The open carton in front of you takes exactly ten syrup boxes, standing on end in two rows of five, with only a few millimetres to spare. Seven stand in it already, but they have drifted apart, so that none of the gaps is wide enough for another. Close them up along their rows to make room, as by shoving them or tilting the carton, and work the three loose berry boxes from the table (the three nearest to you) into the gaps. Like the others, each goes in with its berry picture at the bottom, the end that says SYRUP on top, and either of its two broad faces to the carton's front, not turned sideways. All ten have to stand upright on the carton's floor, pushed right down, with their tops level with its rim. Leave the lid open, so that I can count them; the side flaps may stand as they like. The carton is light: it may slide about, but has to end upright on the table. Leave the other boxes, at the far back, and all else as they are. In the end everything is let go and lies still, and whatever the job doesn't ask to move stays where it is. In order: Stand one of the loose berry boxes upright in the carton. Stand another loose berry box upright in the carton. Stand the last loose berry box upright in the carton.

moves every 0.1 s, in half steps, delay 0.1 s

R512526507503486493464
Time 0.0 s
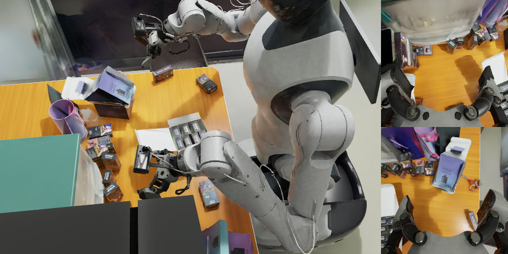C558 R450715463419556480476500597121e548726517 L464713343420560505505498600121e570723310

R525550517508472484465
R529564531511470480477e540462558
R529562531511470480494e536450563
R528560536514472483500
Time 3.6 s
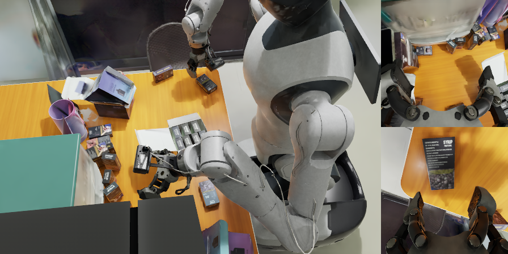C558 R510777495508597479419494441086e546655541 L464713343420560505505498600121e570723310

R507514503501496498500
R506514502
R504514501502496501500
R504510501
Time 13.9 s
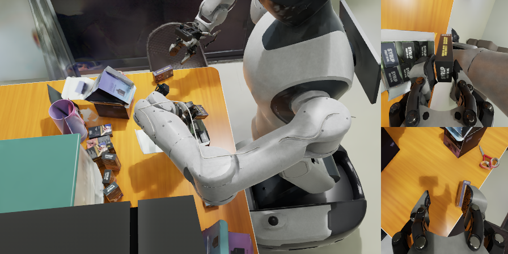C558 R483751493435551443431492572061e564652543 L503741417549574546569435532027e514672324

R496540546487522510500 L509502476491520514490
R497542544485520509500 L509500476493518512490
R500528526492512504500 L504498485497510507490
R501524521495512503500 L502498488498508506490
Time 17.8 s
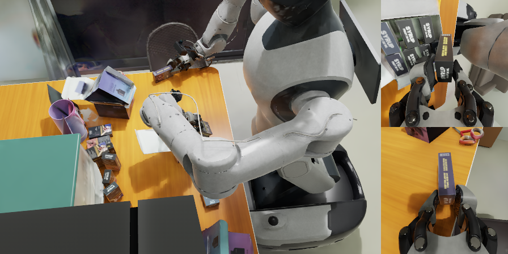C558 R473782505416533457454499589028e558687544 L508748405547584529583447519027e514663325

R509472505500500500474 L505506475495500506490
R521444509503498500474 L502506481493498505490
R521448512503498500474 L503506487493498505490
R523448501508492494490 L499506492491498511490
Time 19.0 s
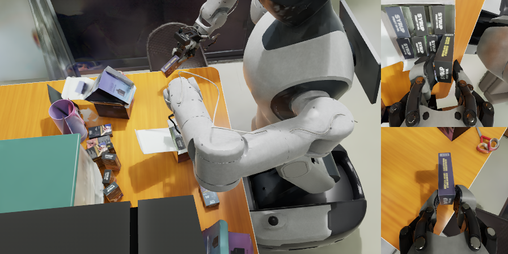C558 R483759499437560451433490573026e564654544 L508748404517598512593480531028e515653326

R513452474523476485490 L522538505481500520490
R512452476523478485490 L523548503483502517490
R500500500500500500490 L500500500500500500490
R500500500500500500490 L500500500500500500490
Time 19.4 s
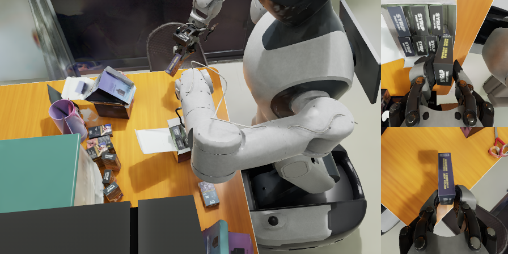C558 R486752495452574452421488561026e566645541 L510748405510599505594489533028e513652330

R516504500506496489490 L509508502
R498486493 L504504501
L504502501
hold
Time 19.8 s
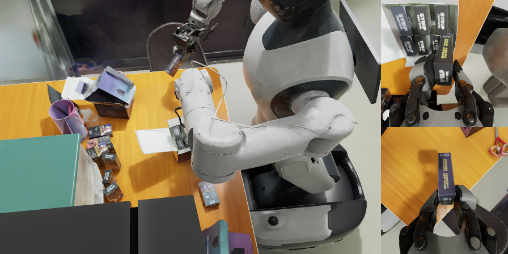C558 R486752495452574452422489561026e566645541 L509747405509599505594490533027e514652329

hold
L500496503505502494490
L500488503511502486490
L498488506516500480490
L497494510520500475490
L496500512520500472490
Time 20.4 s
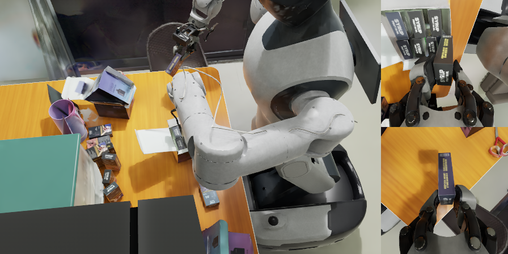C558 R486752495453574452421489561026e566644541 L509745406518598512593479529027e514654327

L496504512516500474490
L497504510511498483490
L498506509510500485490
L500508510512502482490
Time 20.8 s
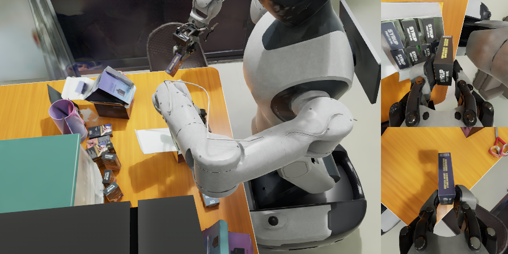C558 R486752495453574452421489561026e566644541 L509745408535591524588460524027e514660325

L498512509512500482490
L499508507507500488490
L502504504
L502500504
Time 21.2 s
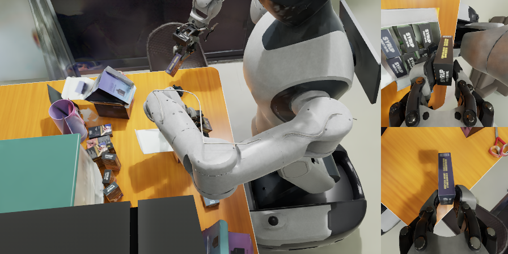C558 R486752495453574452421489561026e566644541 L508747409544585529584450521027e514665325

hold
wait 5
L500508500502502501490
L498514499
L500518497
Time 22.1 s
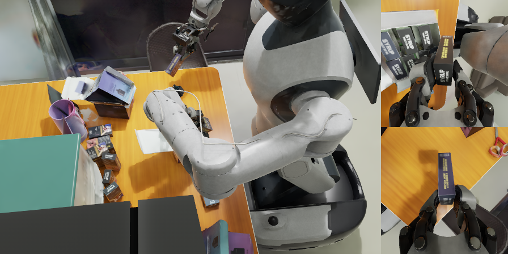C558 R486752495453574452421489561026e566644541 L508747410544585529584450519027e513665326

L501516498
L501512498
L498508499
L498508499
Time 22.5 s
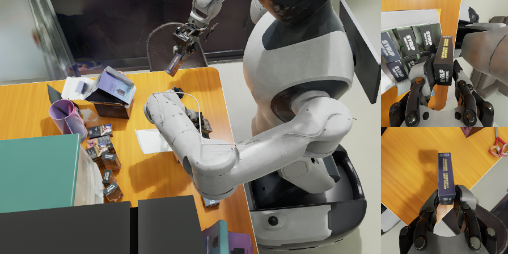C558 R486752495453574452421489561026e566644541 L508749410544585530584450519027e513666326

L500510497
L498510496
L497510495
L496510492
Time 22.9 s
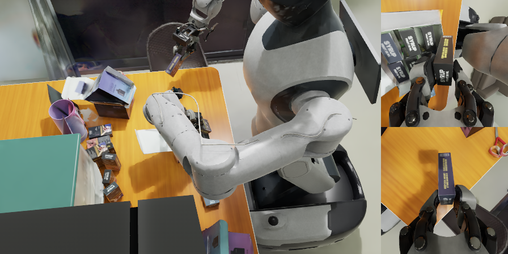C558 R486752495453574452421489561026e566644541 L507750410544585530584450519027e513667326

L494510488
L497508487
L499508492
L501506496
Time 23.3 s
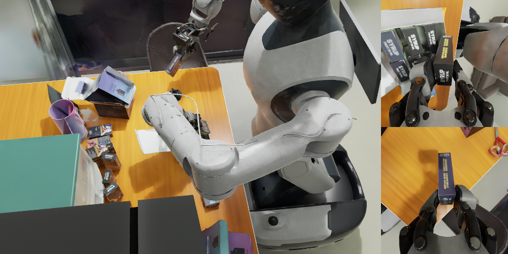C558 R486752495453574452421489561026e566644541 L506751409544585530584450519027e513667326

L501504496
L503504497
L503504497
L501504496
L503504497
L503504497
L503502497
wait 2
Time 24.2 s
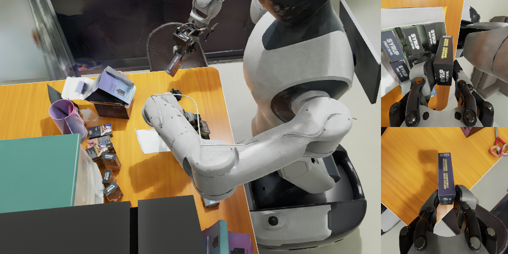C558 R486752495453574452421489561026e566644541 L506751409544585530584450519027e513667326

hold
hold
hold
R496496489503496493490 L502502488
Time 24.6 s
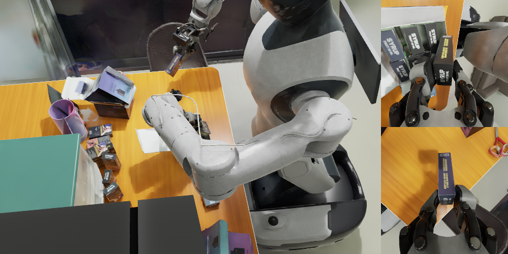C558 R486752495453574452421489561026e565645541 L507751408544585530584450519027e513667325

R493490477507490482490 L503502477
R487484469508488481490 L506500471500500503490
R484484472507490482490 L506498471499500504490
R487486471507488482490 L503494477493498512490
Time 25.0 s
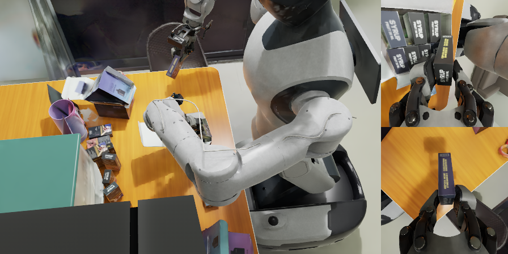C558 R486751492464581454417495556026e564646541 L508752405544585530584450519027e515667323

R487488471508488481490 L500492484488496521490
R487486469506490479490 L501492493484498526490
R487486466505490481490 L497492497482498529490
R487488466505488481490 L500494503480498530490
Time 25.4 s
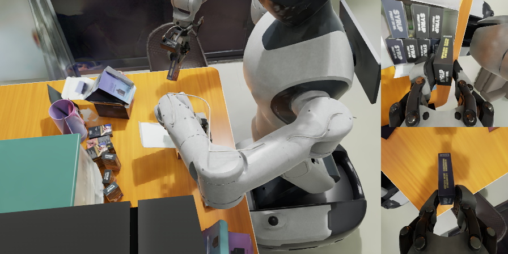C558 R484748486483589458413506549026e559659544 L509751402530593523590464526027e516662320

R486488463502490481490 L502496507479498529490e491482524
R487486456501492480490 L505506507480500528490e486490533
R481478444500488482490e422604460 L508514509481500526490
R476472437498484483490 L514522511484502523490
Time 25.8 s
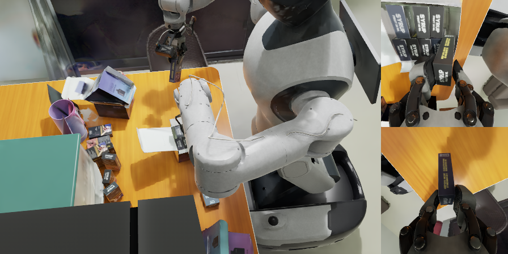C558 R484747482501593464412518543026e552689542 L511753403510599509594488532028e514659326

R479476465508486484490 L514528514485502521490
R483478470511486483490 L510532510489502517490
R486478470512486482490e413416473 L508534506493502512490
R486478470515484481490e414412463 L507532503497500507490
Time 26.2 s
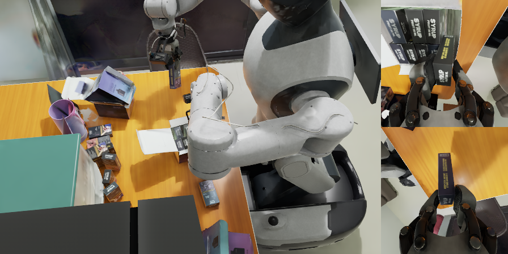C558 R483744474515593466411527536026e538686538 L513758405497600500595503532028e511658335

R484478469515484481490e415412452 L505526507499502504490
R484480469514484486490 L502520507
R488484470513484487490 L499514507e499520502
R497488466511484486490 L498504506502498501515e500514497
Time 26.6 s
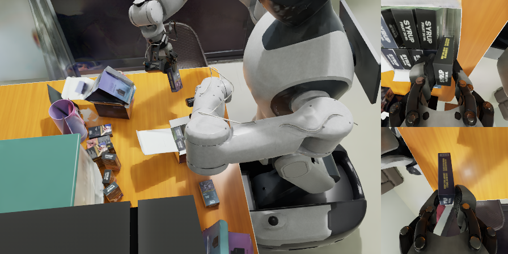C558 R482741467531592476412538529026e522671530 L514764405493600497595508531028e510661338

R495490468513484487490 L499498507502498501515
R498492467512482489490e449438423 L498496506503500500512
R501494467512482489490 L501496506
R500494472512484492490 L490470500
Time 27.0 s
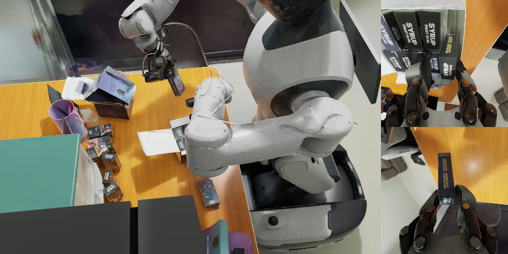C558 R482739459544589486414546521026e511659517 L513765405492600497595509531040e510663338

R501498473508486494490 L480442496500500500500
R501498480507490495490 L468438498
R505498478508488496490e484470443 L471456484487500507540
R507498472508484496490 L477470465471500507540
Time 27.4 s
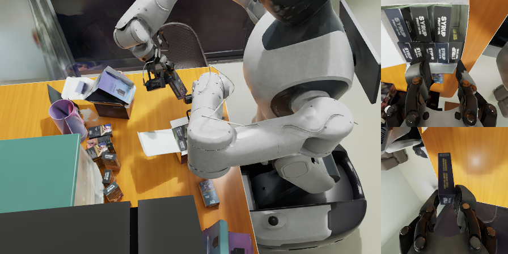C558 R483738453550586496415550514026e505652503 L512757403493600494595508531047e510658337

R509500466508482496490 L482486462465502508531
R511502468507484498490e488478436 L488500461465502508513
R514502467506484499490 L493510458465502508500
R512502469506482499490 L491512457468502508500e503472569
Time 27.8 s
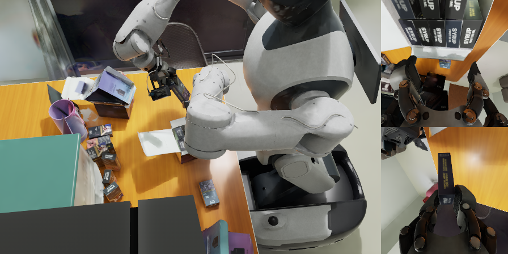C558 R486738447552585505415552506026e503648492 L510756394490595469594519527085e509654346

R517504467504482501490 L493516455479502506500e505470548
R519506467502484504490e502474450 L489514453488502508500
R522506469502484504490e506468451 L498518452499500504500
R519504477505482507490 L501522457509500502500
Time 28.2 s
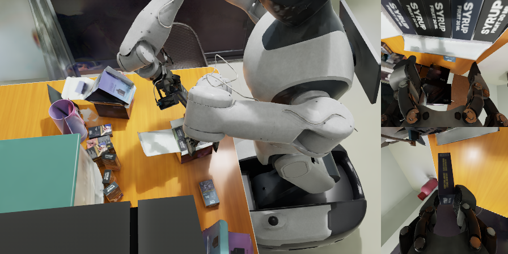C558 R489738440551585511414551498026e502646484 L510760385487589457594525523085e510651354

R520506472502482507490 L505524455518500500500e507492434
R522506469501484506490 L511526458527500499500e514494413
R522506469501484506490 L507524457531498500500
R521506471501484506490e507484459 L506522461535498498500
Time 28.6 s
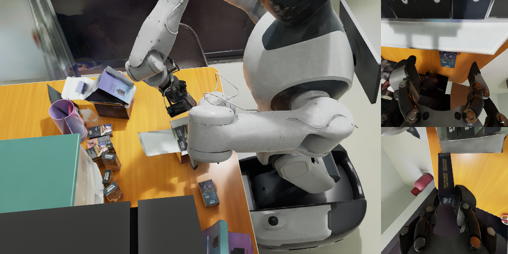C558 R494739434545587519413547487026e503642476 L513767375486595472594521526085e512651338

R521506471501484506490e508482458 L509522461537498499500
R519506474502482507490 L506522461537496499500
R521508471501482506490 L506524461535496498500
R521506471501484506490 L502524463534496499500
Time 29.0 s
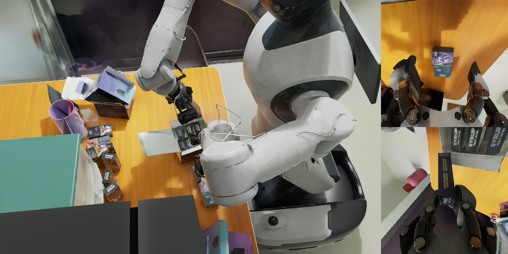C558 R498741428538589524413544477026e504640470 L515773368489599499595511530085e521652316

R512504482502490504490 L497514475521498499500e548512438
R511504483500492503490 L493516484510498500500e527518467
R510504485500492503490 L493522497509498502500
R511504483500492503490 L498526496507498501500
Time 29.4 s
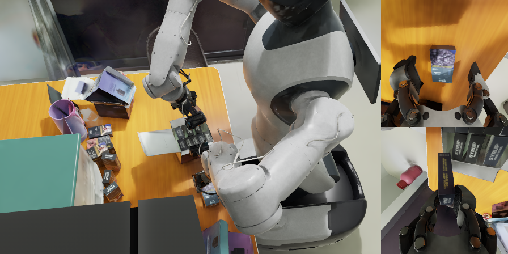C558 R500741424534590527414542471026e504639466 L516778364489599513595506532085e529655304

R509504486500494503490e508492478 L497520497507500501500
R510504488500494503490e509492479 L497510497
R506502492502492504490 L496502499
R506502489500494503490 L495498503
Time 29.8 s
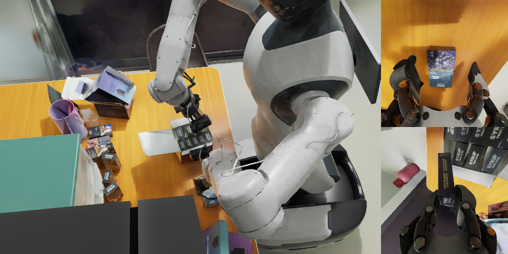C558 R502742422532590529415540467026e505639462 L516781363489598516594505532085e530657303

R507502488499494502490 L495498503
R506504489500494503490 L495496503
R508504491 L496498502
R504502495 L496498502
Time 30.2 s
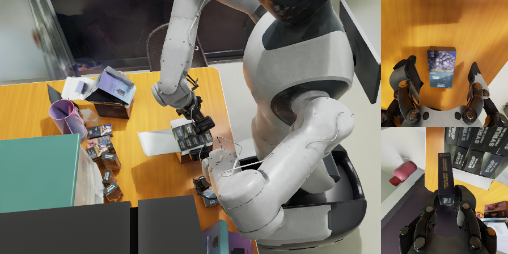C558 R504742420529591530415539464026e506638460 L516781363489598516594505532085e530658303

L497498500
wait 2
R500500497 L496510502500502500500
R500500497500498500490 L493522502500504500500
L496528505498506499500
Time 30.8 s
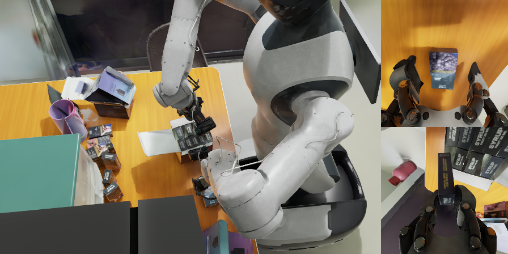C558 R504742419528591531416539463026e506638460 L515782363489598517595505532085e529658303

R501500498 L499530504498508499500
R501498498 L499522504
L502516501
L502508501501500498460
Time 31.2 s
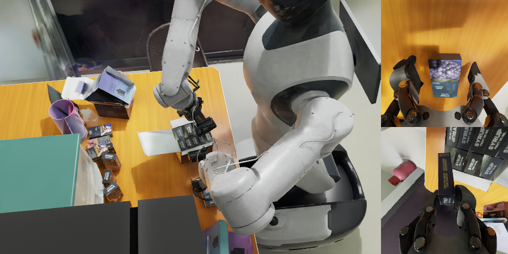C558 R504742419528591531416539463026e506638459 L514787364490598517596505528085e526661306

R501498498498498499490 L502504501501500498460
L503504500500500500460
L504504501500500500460
R501500498 L495476491500496497460
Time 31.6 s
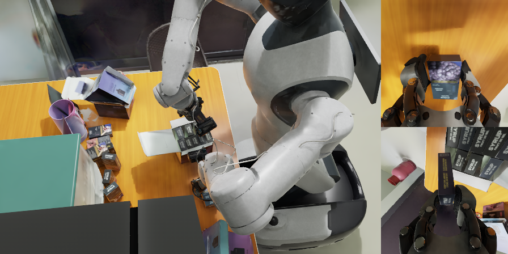C558 R504742419528591530416539462026e506638459 L514787364490598517596505528056e527661306

L487448481499492494460
R501498498 L474446484498492499490
R501510498 L472466487497482495490e520488482
R501522498 L474476487496472486490e512500489
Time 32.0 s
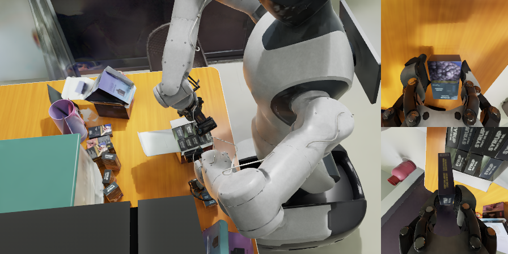C558 R504742418528591530416539462026e506638459 L512781361493598516595502532055e530656303

R502526501 L472486490497466485490
R502522501 L476494491495468483490
R499516502 L479500491494468485490
R497512503 L481502492495468483490
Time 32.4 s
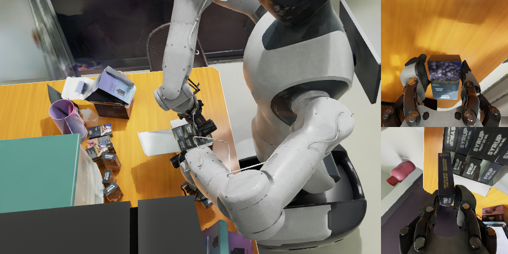C558 R504746418528591530416539461026e505641459 L508777359501599512584492553055e531657302

R496508505 L484500492495468481490
R496506505 L481500492494468482490
R497504500504502508490 L481498495494468485490e493522502
R500504497506502518490 L483498496495468483490e496524502
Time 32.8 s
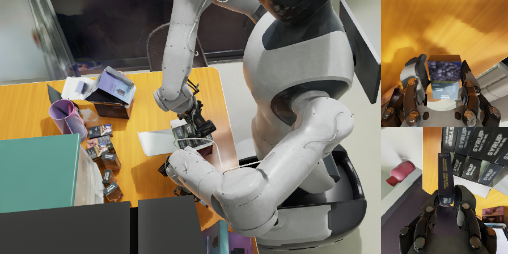C558 R504748419528591530416538462026e505641459 L503776357513599509565485575055e528659304

R510504498504502527490e512480492 L483496502498466483490
R518502500500502531490 L482494500497466485490
R527508501499500530490 L483492502496466486490
R526514503500498528490 L482492503496466486490
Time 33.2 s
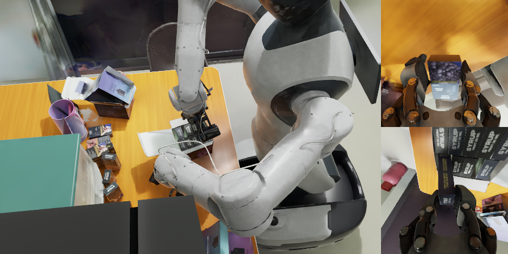C558 R505749418509595531408520465026e507638457 L500775357522597511542480589055e527662305

R526524503500498526490e503504484 L482490506497466485490
R523532501501498524490e494520482 L482488506497466485490
R524538502500498516490 L481486508497466487490
R520540504500496513490 L482486509497464487490e500518500
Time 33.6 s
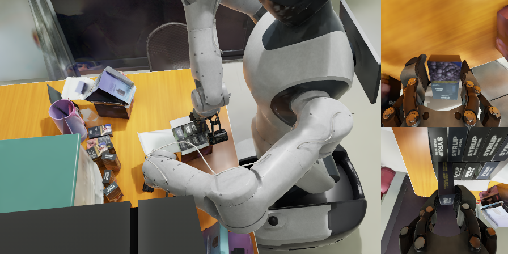C558 R508753418492595530406503466026e509637454 L496772358528595515518479596055e525663307

R510536503498498509490 L484484510497464487490e501518498
R505532504e479540504 L483484512497464487490
R491524498e473544514 L481482513497466487490
R488520493 L483482515499466489490
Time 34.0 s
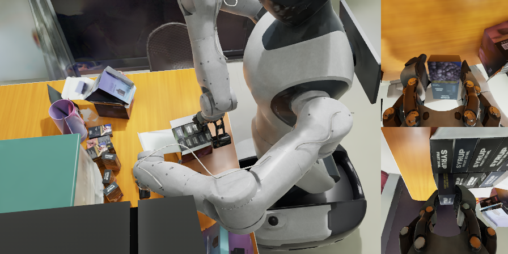C558 R510760418484594529407495464026e507642450 L492768360532593520490482598055e525666307

R481514492 L483482515499466489490
R478512492 L481480513499464489490
R482512493e484530510 L482478516496464489490
R487514494e483534512 L482478516496464489490
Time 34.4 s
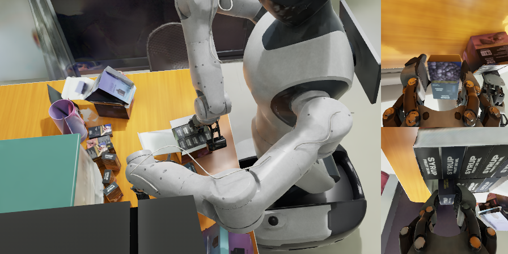C558 R507763417485595529407497464026e505646451 L488764363533590528463485592055e524666308

R497512497500502500516 L480480518498466490490
R500504500500502500516 L482480516499466489490
R500500500500500500514 L482478516499464489490
L482478516498464490490
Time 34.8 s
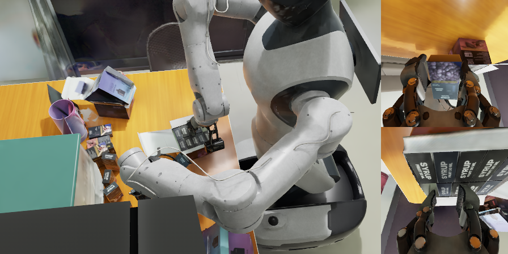C558 R505764416485594529407496464039e503650453 L483758366532588535436493577055e524666308

R491472495e496494517 L485480516499468492490
R479444491e499478527 L481478505495472493490
R476444488496500502500 L485482503495478493490
R474448481487490507508 L483480505495476493490
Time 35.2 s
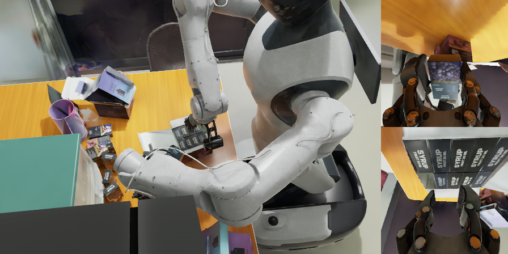C558 R502758415485594529407496464041e503648456 L480755370529586542420498559055e523660310

R476448475480480512508 L480476509495468493490
R479456475476476514505 L485484503495482496490e490456528
R483466476477474512500 L496494499e490466528
R486472479477474512500 L498498496
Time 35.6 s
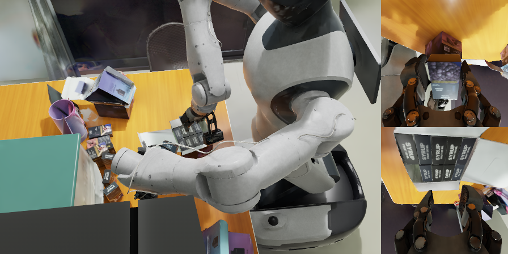C558 R498749410474596512414482452048e505640463 L477752372526586545411503546055e521653315

R488474477477476512500 L498496496
R488474480477476512500 L498496499
R486476479474476513500 L497496500e492472529
R487476481476476511500 Le489466535
